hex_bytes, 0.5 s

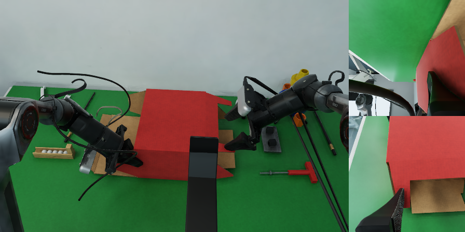R 148 624 575, -72 69 8, 11 -1 99, 100. L -97 676 513, 69 72 -6, 7 2 100, 3. Camera 752, 0 70 71, 100 0 0

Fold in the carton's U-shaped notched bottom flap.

7F37F7AA98008008000008008008007F47F37FDFFF
